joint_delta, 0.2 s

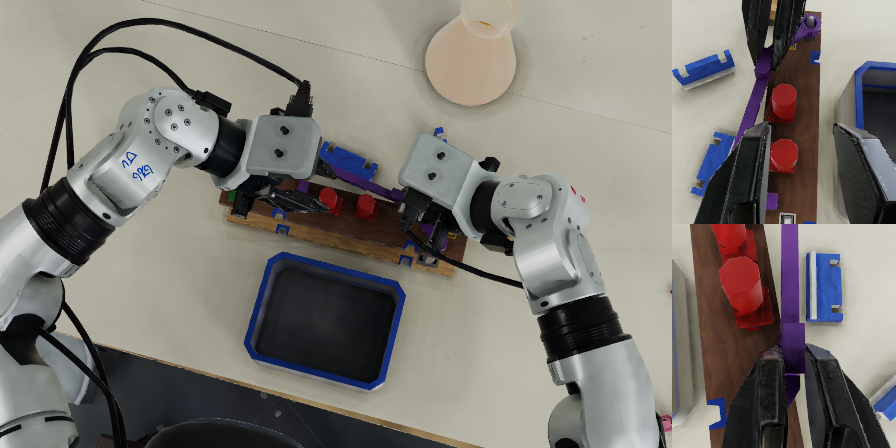R joints -74 -51 55 22 37 30 62, 352 -61 101, 15 68 -72, 98 -21 0, 9. L joints -76 50 -48 11 -39 34 -62, 328 20 153, 0 -77 -64, -100 -1 1, 28. Camera 102 -44 918, 25 6 -97, 22 -98 0

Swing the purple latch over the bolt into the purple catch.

R497513505526493488507491 L500500500500500500500501
